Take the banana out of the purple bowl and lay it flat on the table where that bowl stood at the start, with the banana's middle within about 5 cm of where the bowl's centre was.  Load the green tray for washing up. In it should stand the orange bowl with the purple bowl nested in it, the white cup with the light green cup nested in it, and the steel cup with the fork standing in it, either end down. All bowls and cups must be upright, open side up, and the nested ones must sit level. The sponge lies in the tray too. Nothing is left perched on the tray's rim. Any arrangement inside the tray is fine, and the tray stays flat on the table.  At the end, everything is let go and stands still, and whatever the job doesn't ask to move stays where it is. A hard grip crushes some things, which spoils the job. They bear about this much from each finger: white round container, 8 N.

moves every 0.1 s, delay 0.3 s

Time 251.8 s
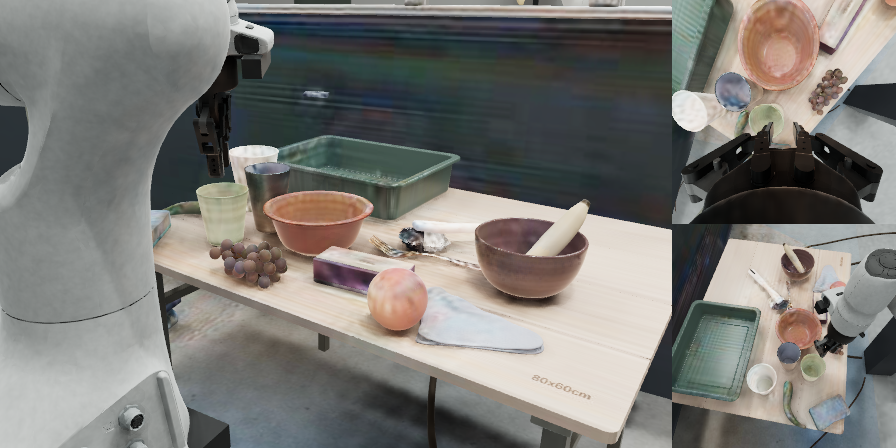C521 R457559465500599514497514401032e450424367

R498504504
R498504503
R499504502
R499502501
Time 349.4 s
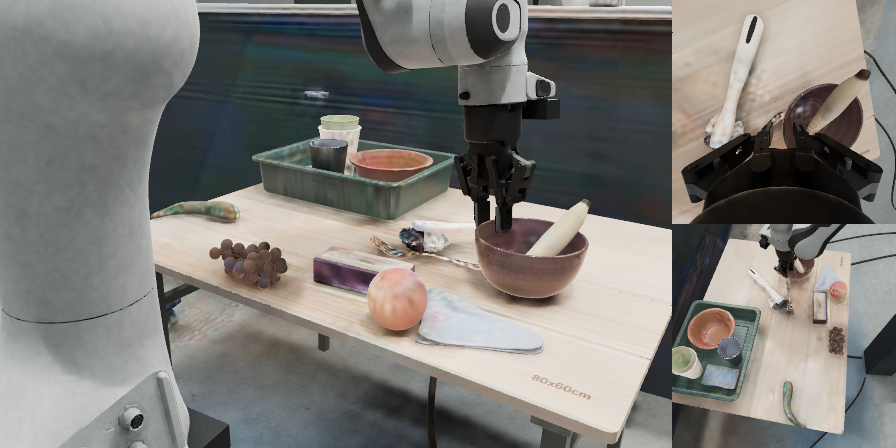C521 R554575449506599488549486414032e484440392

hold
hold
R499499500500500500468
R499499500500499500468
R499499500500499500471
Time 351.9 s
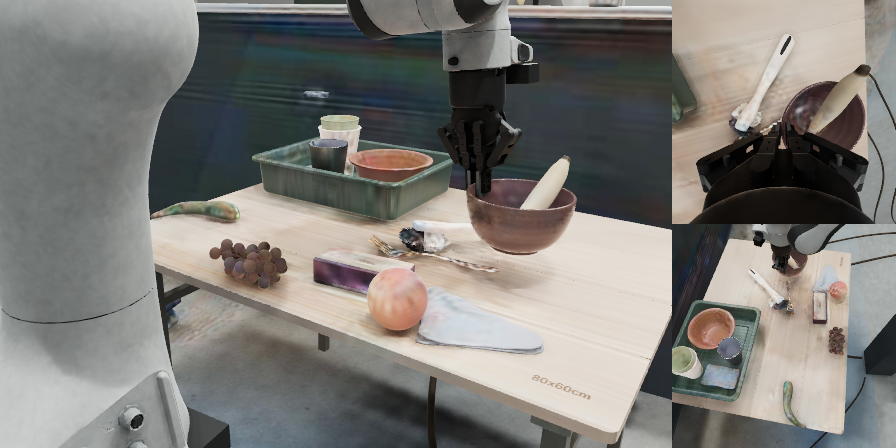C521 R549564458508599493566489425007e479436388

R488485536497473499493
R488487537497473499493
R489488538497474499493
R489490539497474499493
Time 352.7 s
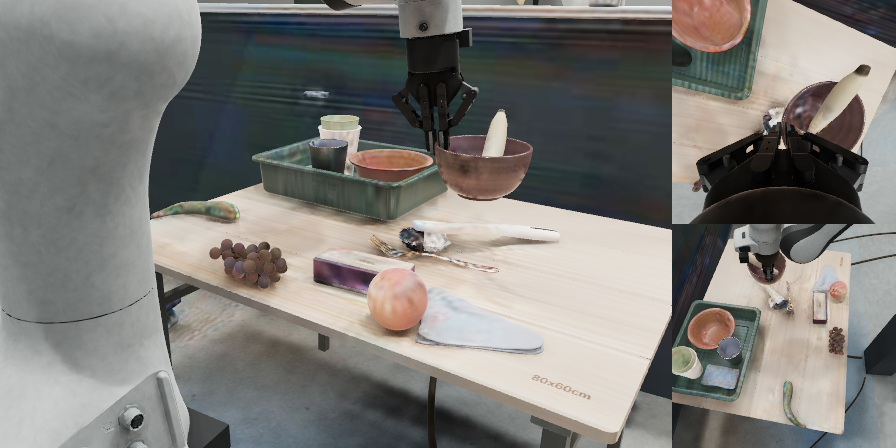C521 R537554478512599498594488468007e476436390

R490496543497474499493
R490496544497474499493
R490496544498474499493
R490496544498473499493
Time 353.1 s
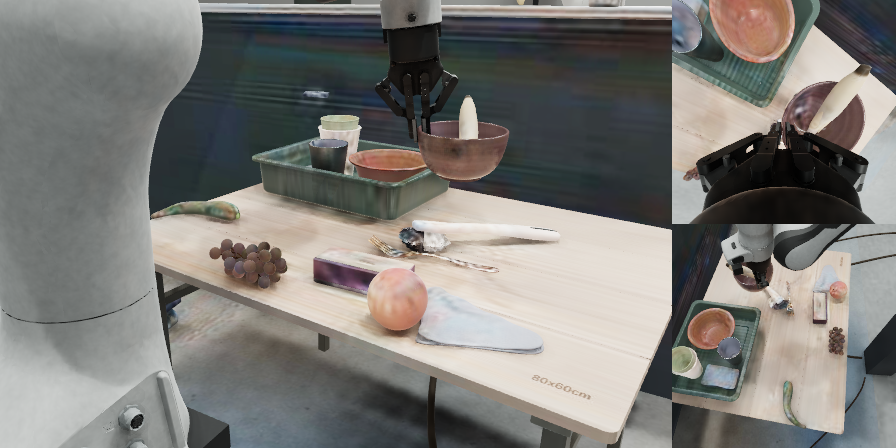C521 R532552487512599501599488490007e476437392

R490497544498473499493
R490500545497473499493
R489502546497473498493
R489506546497473498493
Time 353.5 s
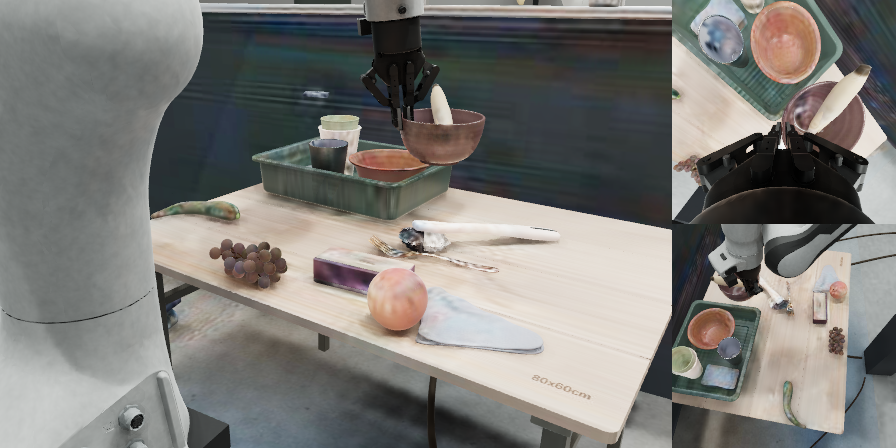C521 R526549500512599505597488519007e477439396

R489509546498474499493
R494509535498481499493
R497511532498483499493
R498511529498484499493
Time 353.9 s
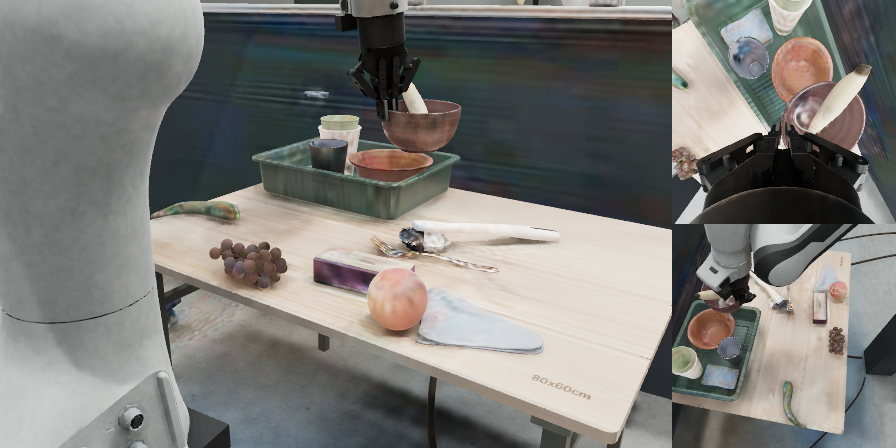C521 R521548511511599508589487544007e478443400

R498511528498484499493
R498510524498487499493
R499512521498489498493
R500512518498490498493
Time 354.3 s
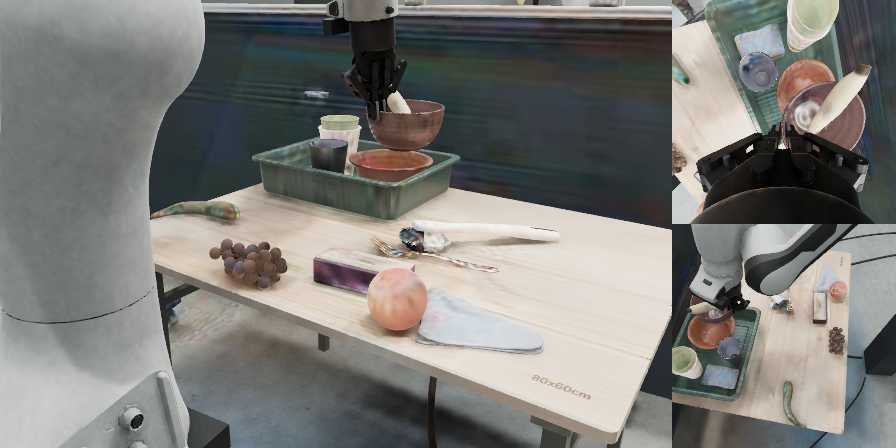C521 R517550518509599510580487559007e480447404

R501512516498490498493
R501512515498490499493
R501512515498491499493
R501512515498491499493
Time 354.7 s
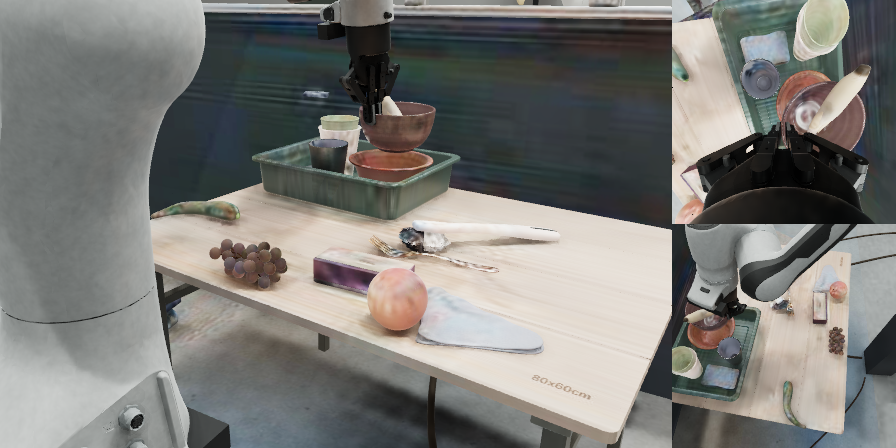C521 R516552522509599510573487567007e481449407

R502511514498492499493
R502509512499494499493
R503507510499496498493
R504506508499498498493
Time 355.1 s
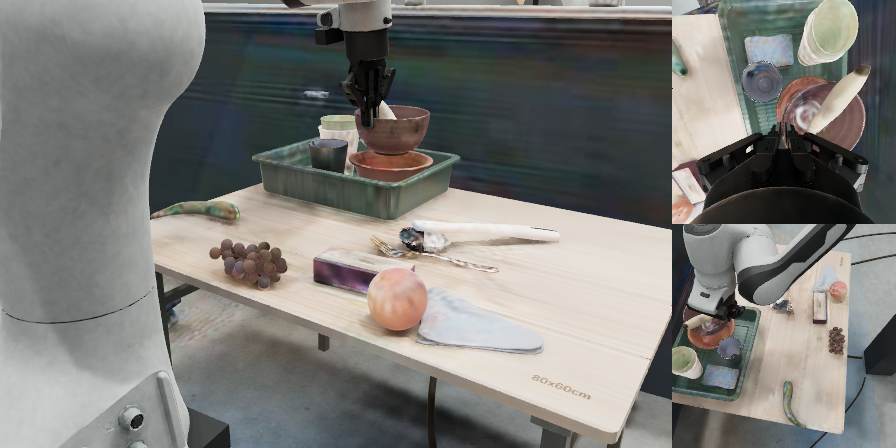C521 R515554524508599511568487573007e482451408

R504505508
R504505508
R504505508
R503505507
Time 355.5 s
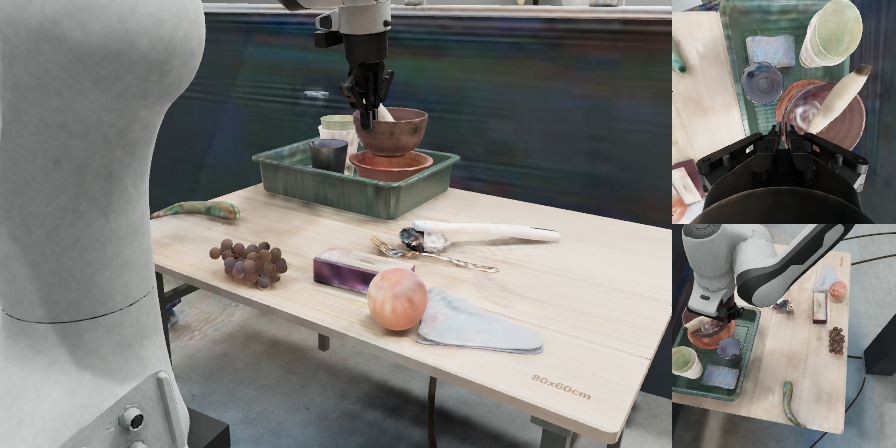C521 R514555525507599511566487574007e482452409

R502504505
R501502502
hold
R501498499
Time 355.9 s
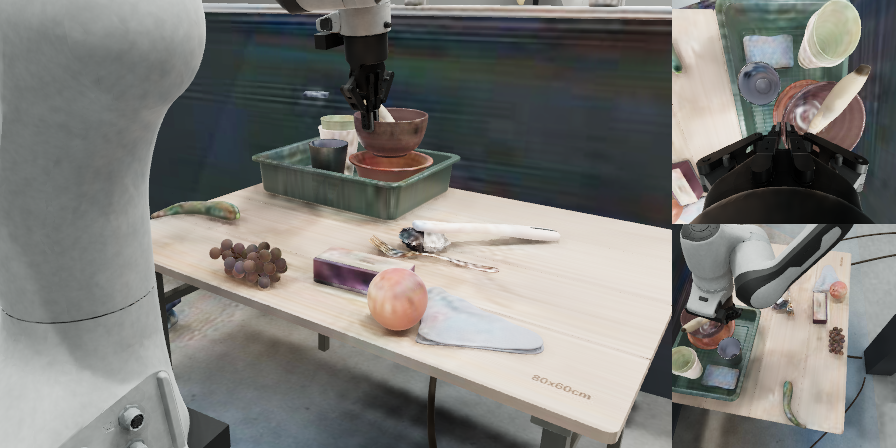C521 R515556526508599511565486575007e482454410

R501498498
R501499498
R500499498
R499499498
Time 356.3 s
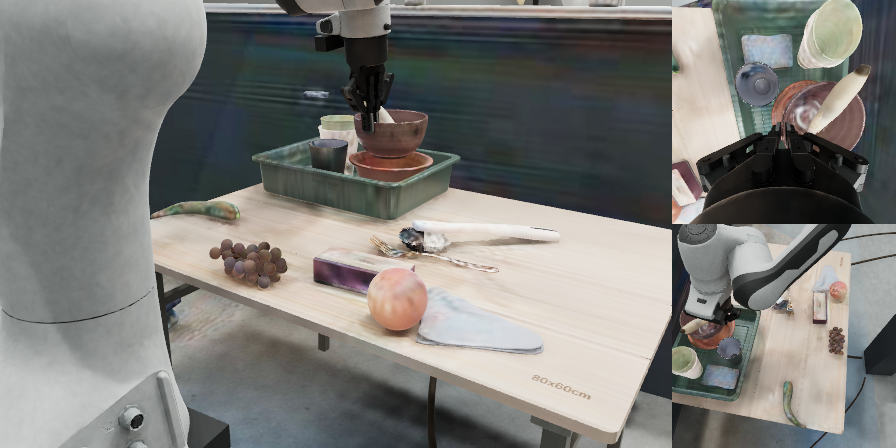C521 R515556527509599510564487575007e482455411

R499499498
R499499498
R499499498
R499499498
R499510497
R498520497
R498521497
R498525499
R499525502
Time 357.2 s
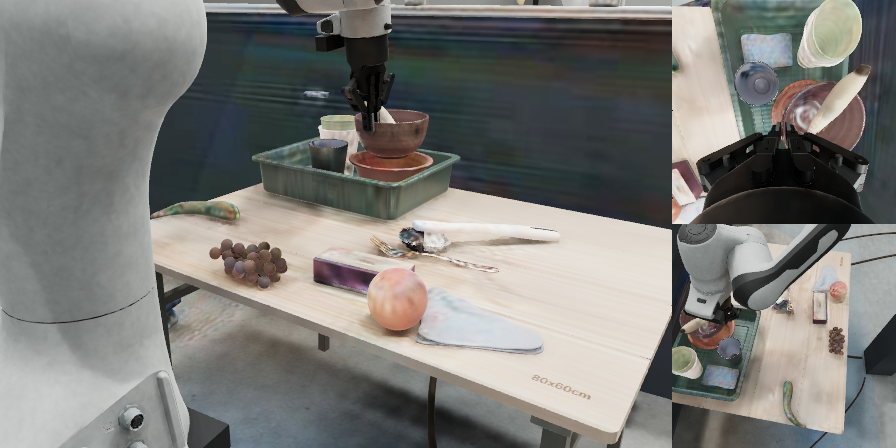C521 R515557527509599510564487575007e482455411

R500524504
R500519505
R500516505
R500514505
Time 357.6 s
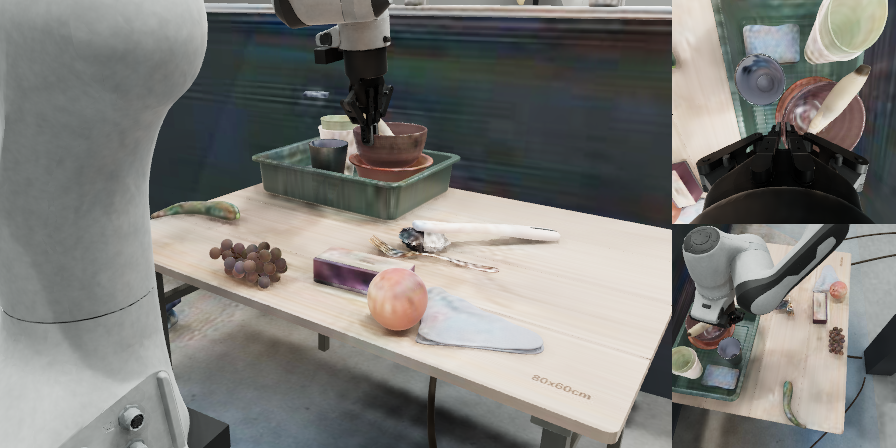C521 R515562525508599508564489576007e483456412

R500514505
R500514505
R500514505
R500515505503501500493
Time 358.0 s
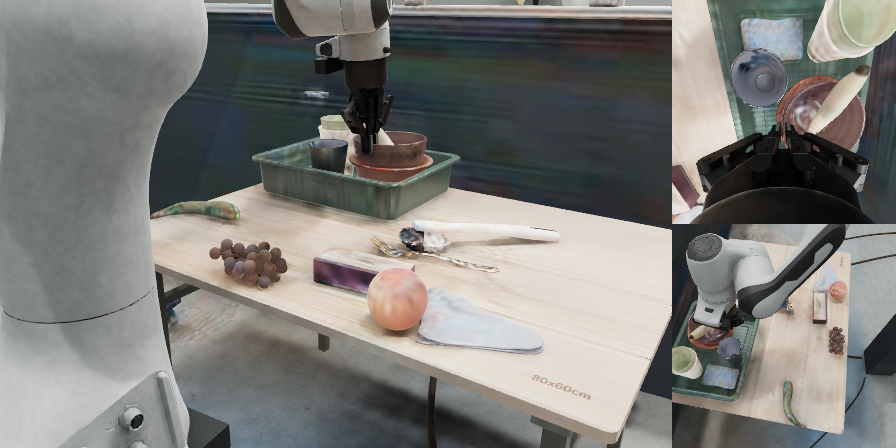C521 R515566525508599507564489576007e483458413

R500513505503501500493
R500510505503501500493
R500508505503502500493
R500506505503502500493
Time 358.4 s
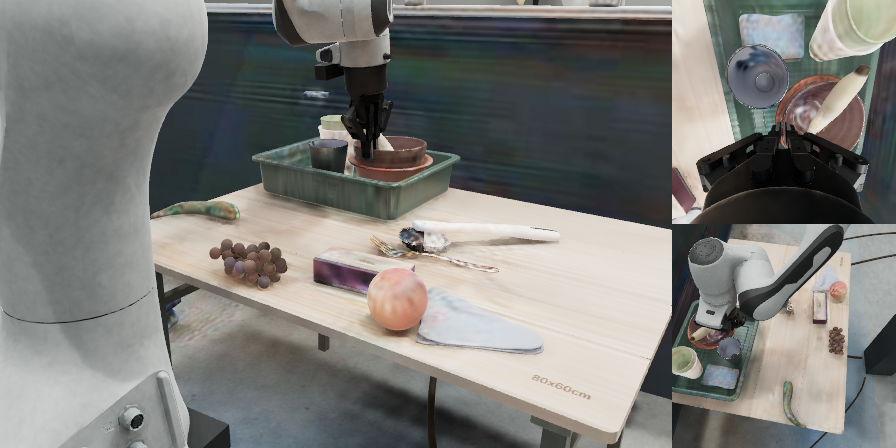C521 R515569525508599508563489577007e484459414

R500505505503502500493
R500505505503502500493
R499505504
R499504502
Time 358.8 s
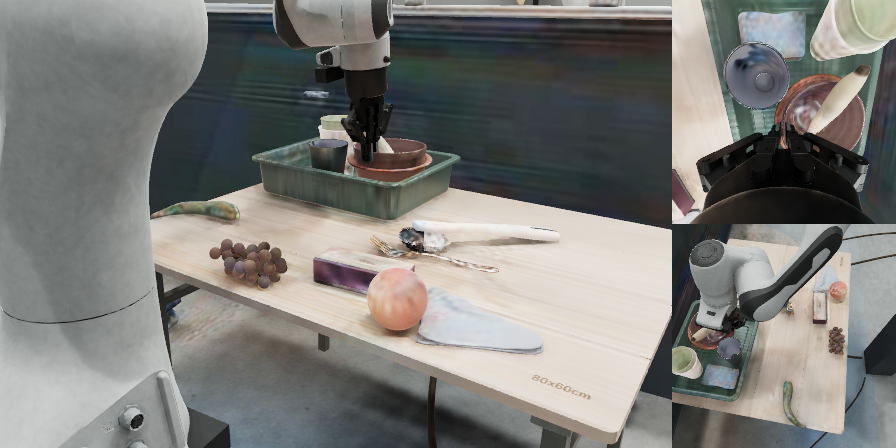C521 R515570525508599508563489577007e484460414

R499502501
hold
hold
hold
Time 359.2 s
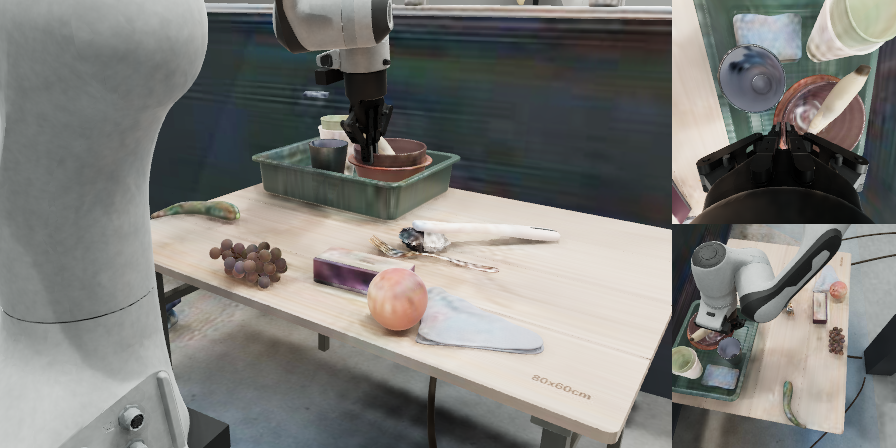C521 R515571526508599510564487575007e484460415

R500501499500499500517
R500501499499499500517
R500501499499499500517
R500500500500500500509
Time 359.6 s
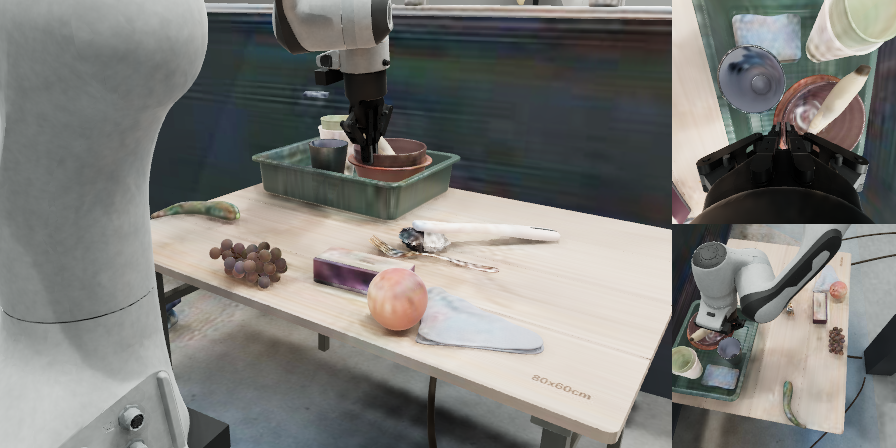C521 R515571526509599510565487575007e484460415

hold
hold
hold
hold
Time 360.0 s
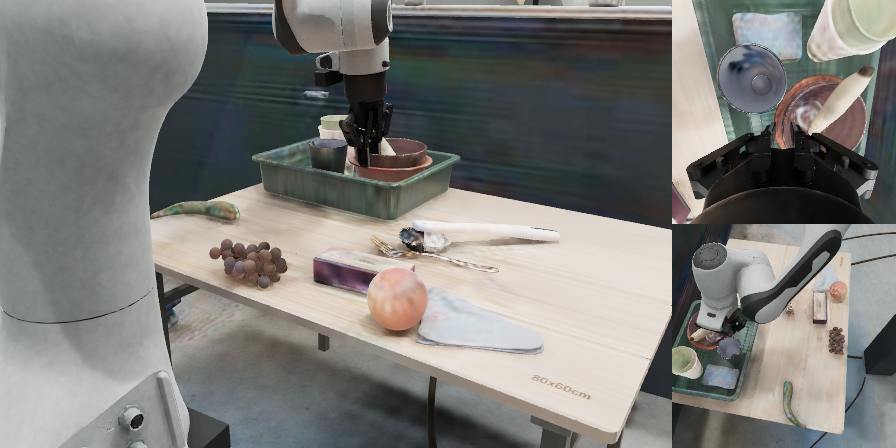C521 R515571526509599510564487575024e484460415

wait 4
R499493499
R499487499
R498476498
R498467496500500501500
R506466501503501508500
R514469505505502515500
R522478511508502522523
R527487515510502524523
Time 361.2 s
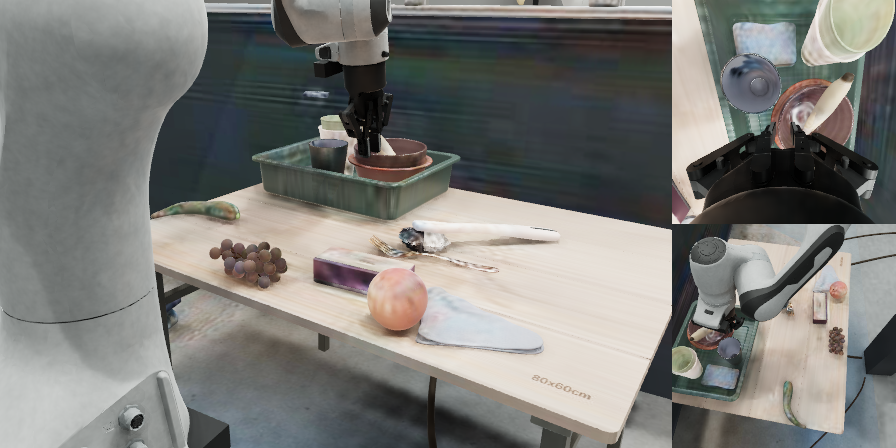C521 R515566528509599513564484575024e484459413

R521496515508500520520
R516503518508500519512
R508506520508499518500
R505505522508499518500
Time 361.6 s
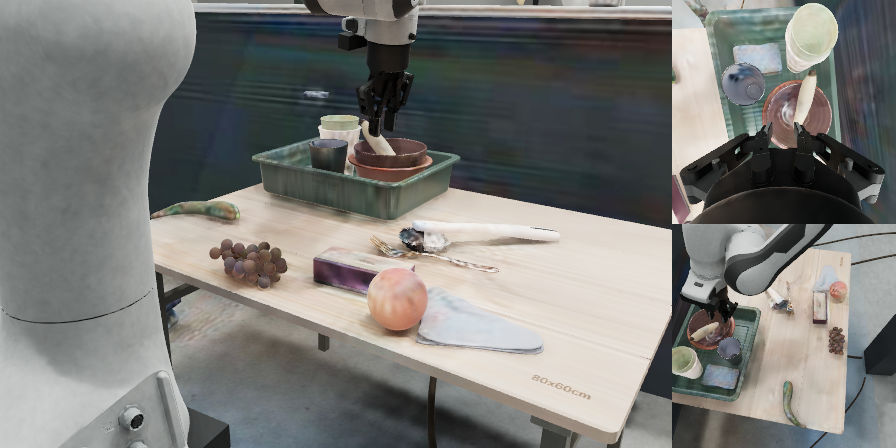C521 R522557530495598521569489571039e490459410

R504503519507499515500
R502504516507499514500
R498505514506498513500
R495506512506498513500
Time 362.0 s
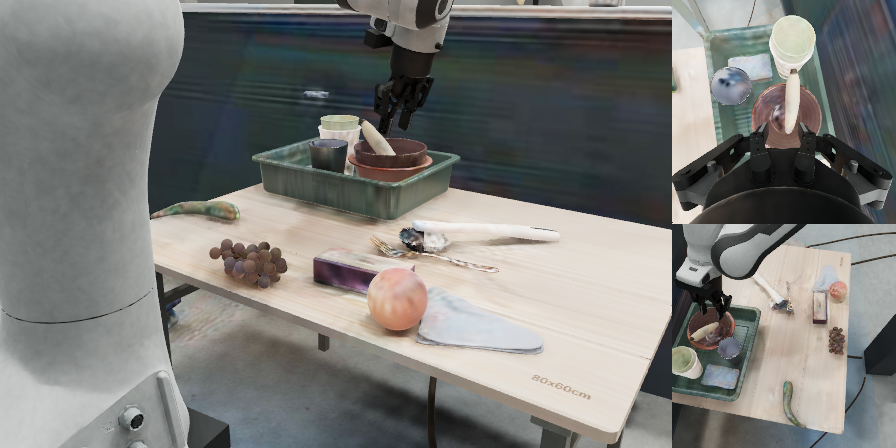C521 R526558533483595527572493569047e496464409

R494507512506498513500
R495507511507498513500
R495507511506498512500
R496504508505498509500
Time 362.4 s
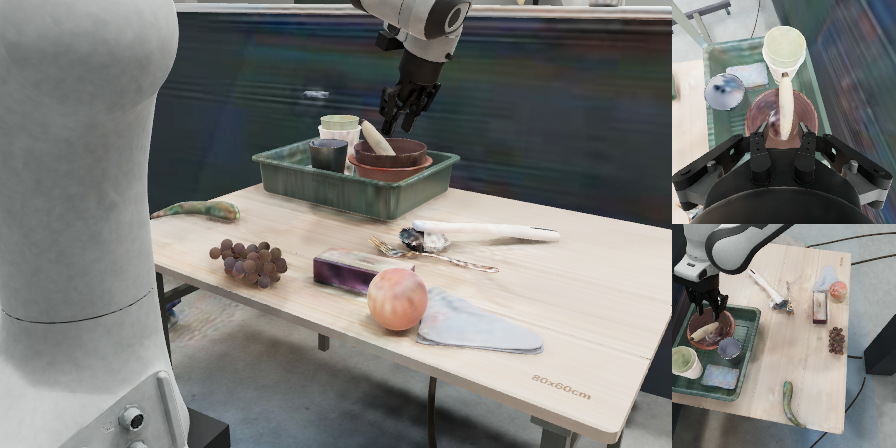C521 R528560537474591533573496568047e500470410

R496502507504498507500
R495499506503498505500
R495498505502498505500
R495498504502498504500
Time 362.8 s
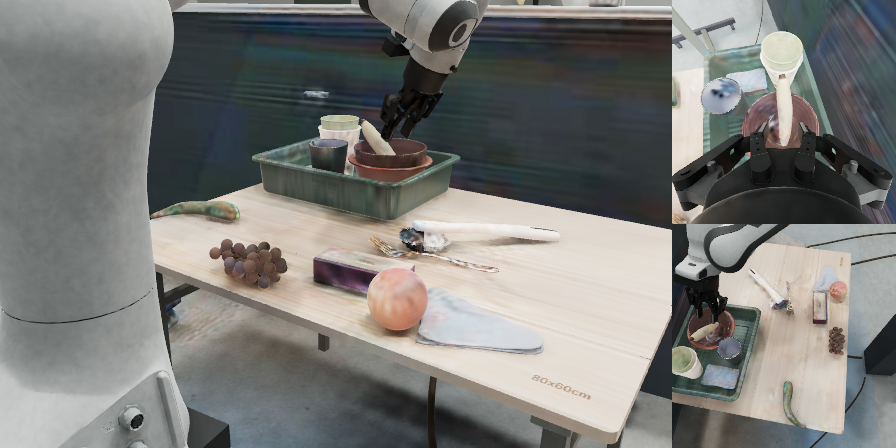C521 R528562538468587537574499567047e503474410

R495498504502498504500
R496500502502498504500
R498500501501498503500
hold
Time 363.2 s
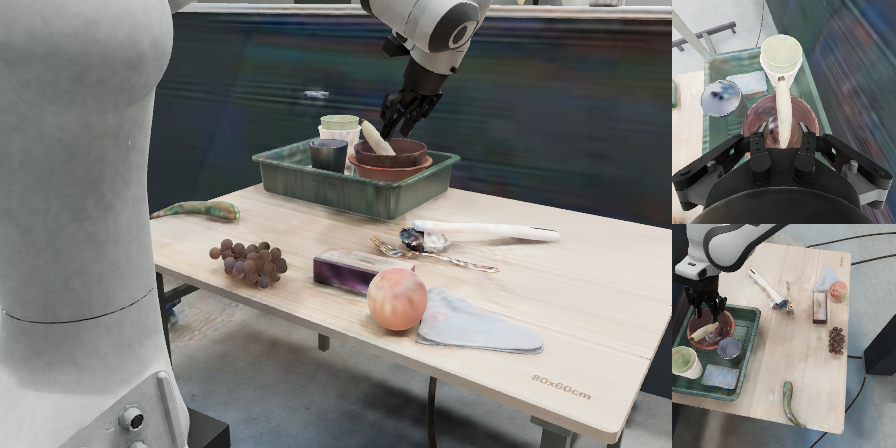C521 R527562539467586538574499567047e503475410

hold
hold
hold
hold
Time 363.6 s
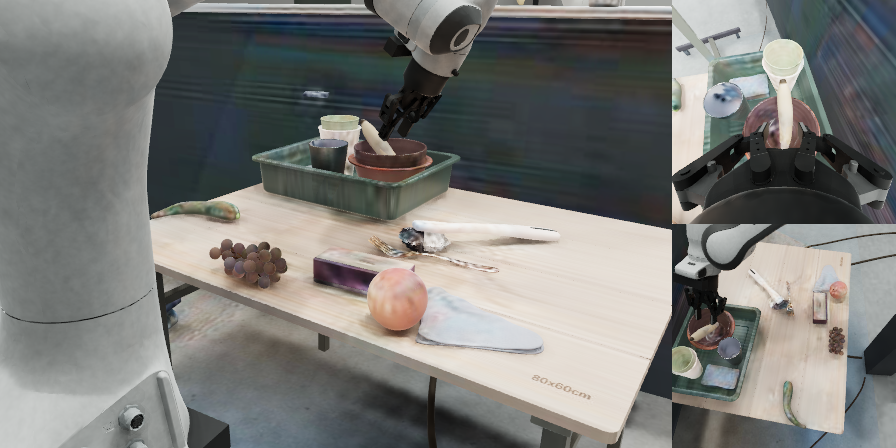C521 R527562540463585539573500568047e504476410

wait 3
R497508505500498499500
R494513509500496499500
R494516512500495499500
R494518514500496499500
R496518513499497499500
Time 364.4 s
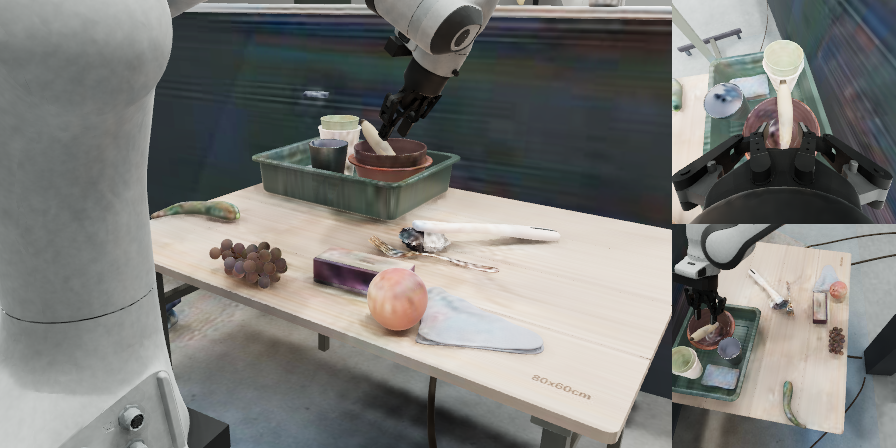C521 R526562540463584538572500569047e504477411

R498516511
R500514509499499497500
R502511507499499496500
R502511506499499496500
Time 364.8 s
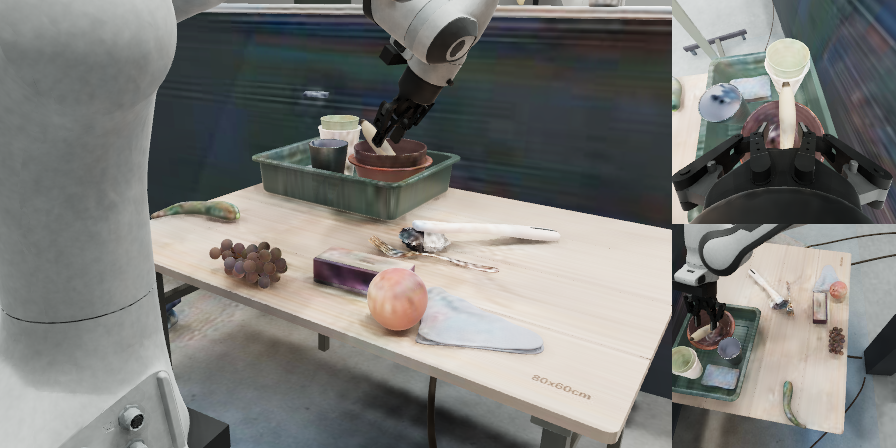C521 R523566542460584537570501572047e503481413

R502511506499499496500
R501512505499500496500
R502510504499500496500
R503508503499500496500
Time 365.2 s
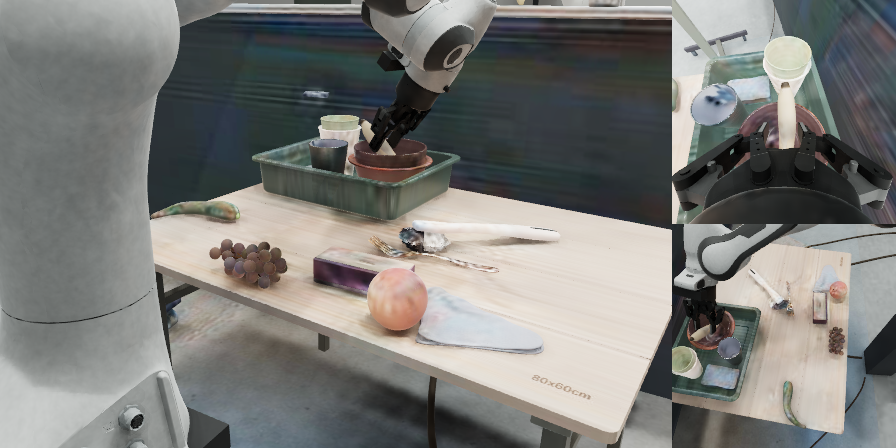C521 R522569544459583537569502572047e503484415

R504506504499500495500
R505504504499500495500
R504504503499500495500
R504505503499500495500
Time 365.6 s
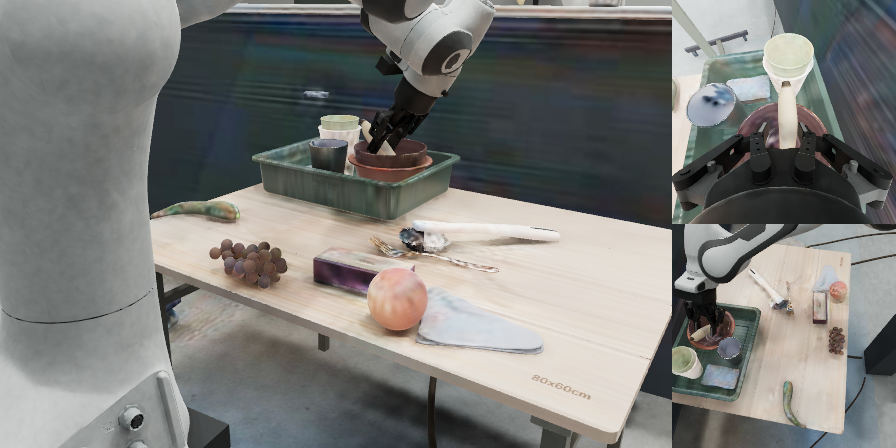C521 R521570544458583537569503572047e503486415

R503504503499500496500
R503503503
R502502502
R502501501
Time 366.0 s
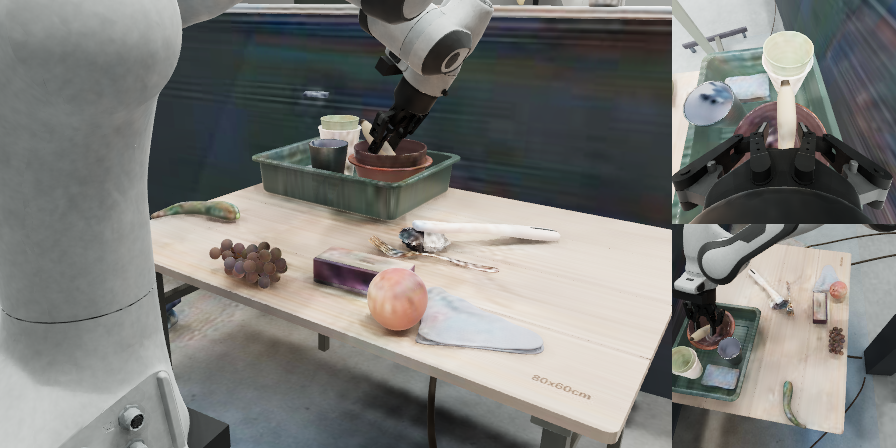C521 R522571545460584536568501573047e502486416

hold
hold
hold
hold
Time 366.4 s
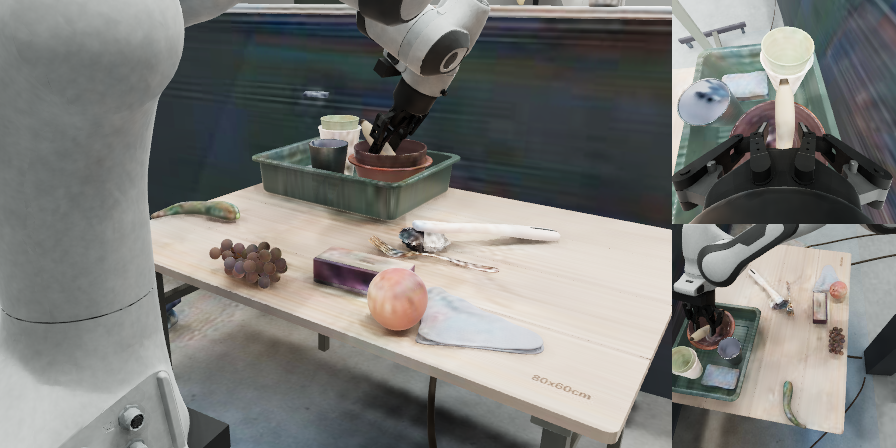C521 R522572545461585536568500573047e501486416

hold
hold
R499500500500500500460
R499500500500500500460
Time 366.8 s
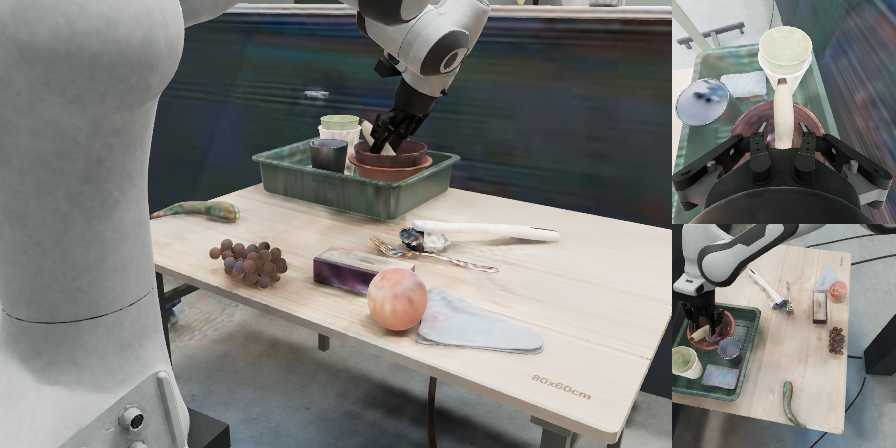C521 R522572545462585536569500573047e502486416

R499500500500500500460
R499500500500500500464
R499500499500500500472
R499500499500500500472
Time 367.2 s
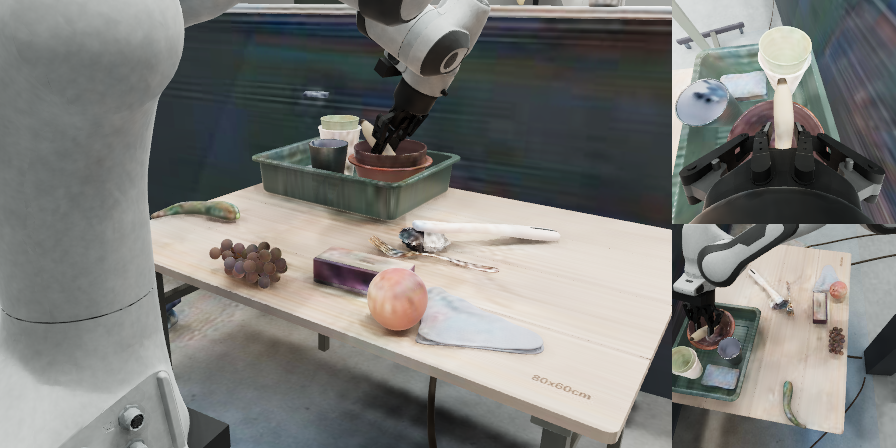C521 R522572545462585536569500572032e502486416

R499500499500500500472
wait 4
R499490499
R499480499
R499470499500501500490
R500463498499502500490
R500454496498507499490
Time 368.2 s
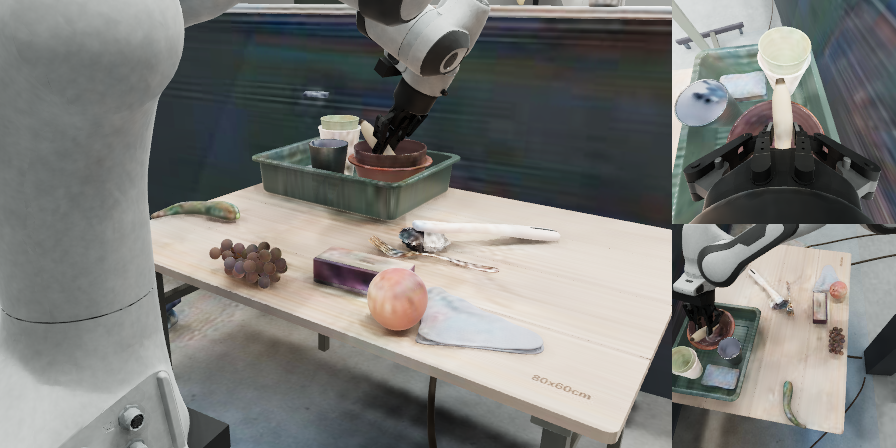C521 R522571546462585537569500572028e501486416

R500448493496512499490
R500448489494518498490
R502450484493522497490
R505463474492525496490
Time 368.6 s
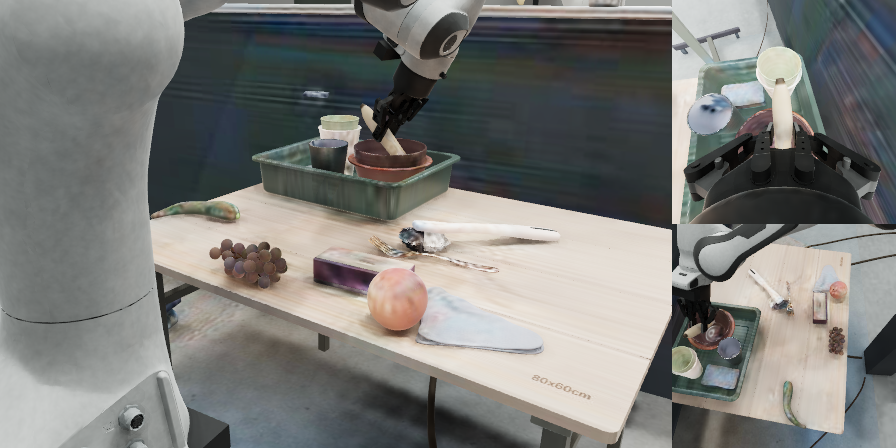C521 R523562548464585539573499569028e500482416

R508475466492527496490
R511490456491527496490
R513499449491528497490
R515506444490528497490
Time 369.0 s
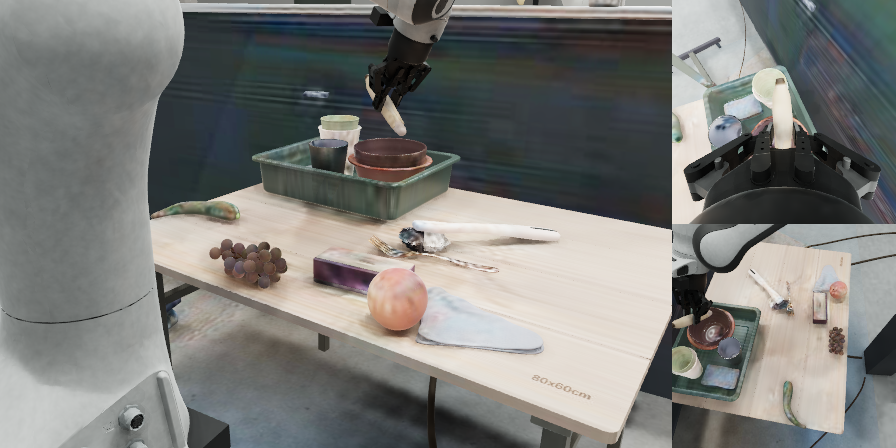C521 R523550548473587542584500554028e498471413

R516508441491528498490
R515508440491528498490
R515507441491528498490
R515506441491528499490
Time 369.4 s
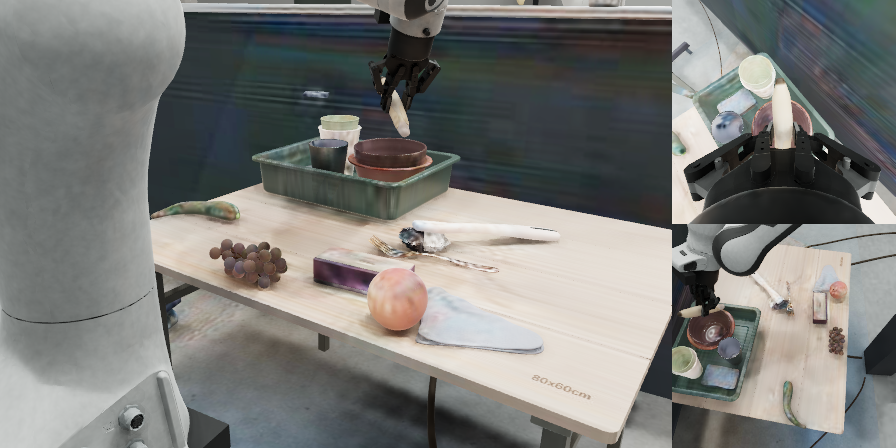C521 R528549537488590541597501526028e493458407

R514505443492528499490
R515504443492528500490
R515504444492528500490
R515504445493528501490
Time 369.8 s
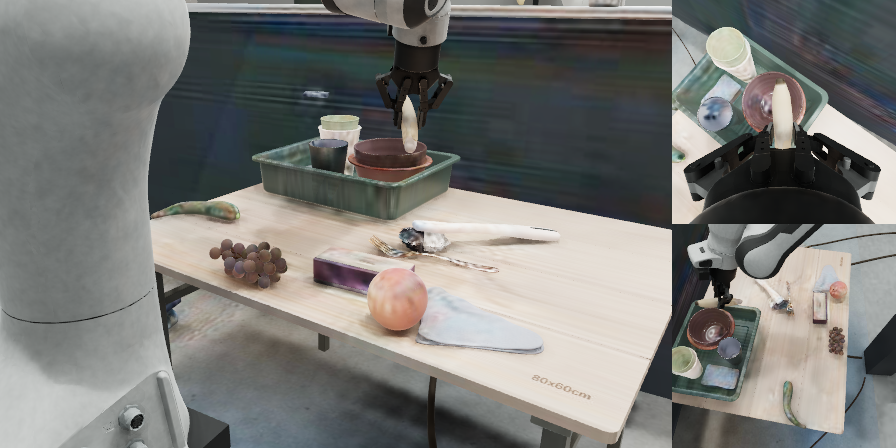C521 R533554522499594535600501499028e488450403

R515504446493529501490
R514505447493529501490
R514505447493528502490
R514505448494528502490
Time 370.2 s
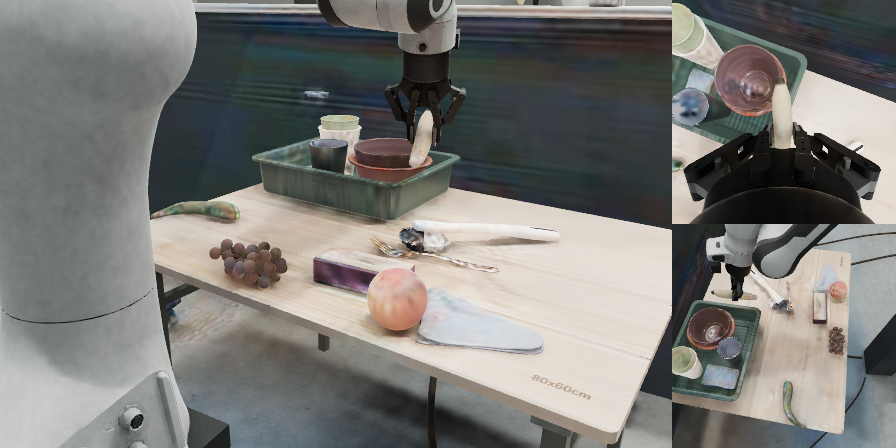C521 R538558508507596527596501471028e484445400

R514505448494528503490
R514504448494528504490
R514504448494528504490
R513504448494528505490
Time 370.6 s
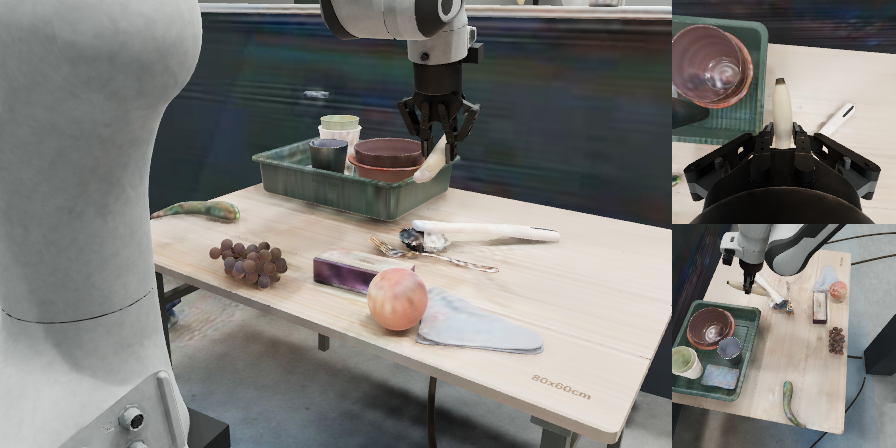C521 R543563494511598518584501445028e482443398

R512504448494528506490
R511504448495528507490
R510504449495529507490
R510504449496529508490
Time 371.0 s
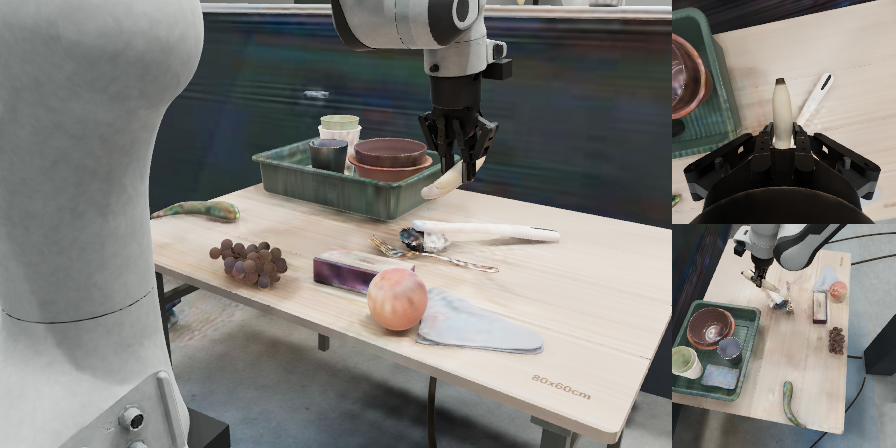C521 R548567480512599511565500424028e482441396

R509504450497529509490
R510504450498529510490
R510504451499529510490
R510504451499529510490
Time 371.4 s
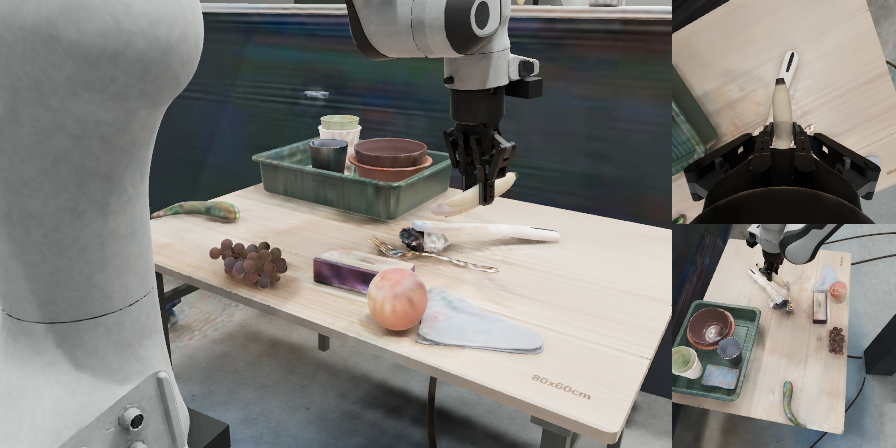C521 R553571466509600503543499409028e483441394

R510504452500529510490
R509505454500529510490
R509505456501529510490
R505502470501521508490
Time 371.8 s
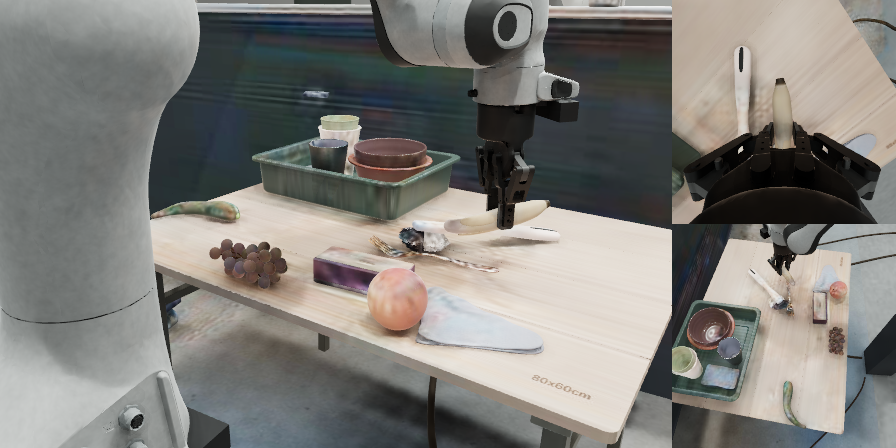C521 R558575451503600500516499401028e485441392

R503507477501520507490
R501510483501519507490
R500513487502518507490
R501515491502513506490
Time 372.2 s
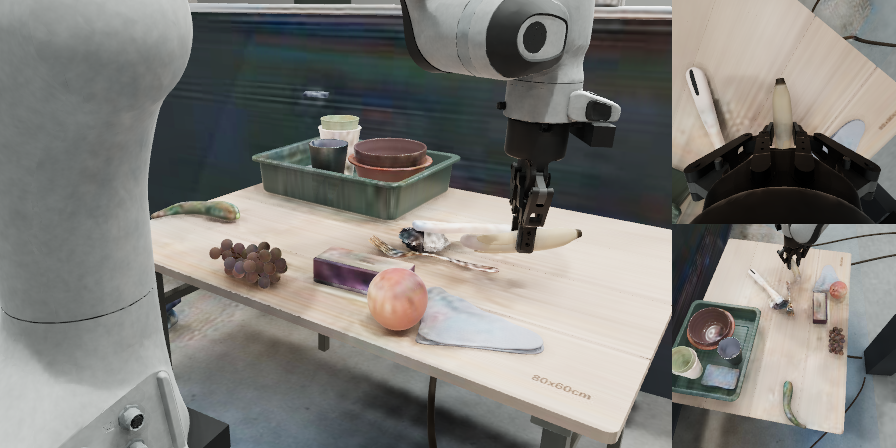C521 R562578439497600500491500400028e488441389

R501515496501508505490
R501514500501505503490
R502511504502503502490
R504510506502503502490
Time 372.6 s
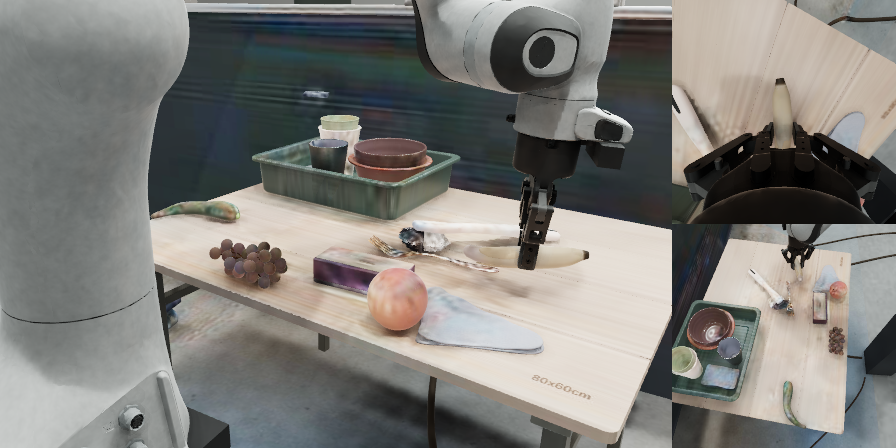C521 R562582434493600501477499403028e490442389

R504506507502502501490
R505506507502502501490
R506507507503502501490
R506507507503502501490
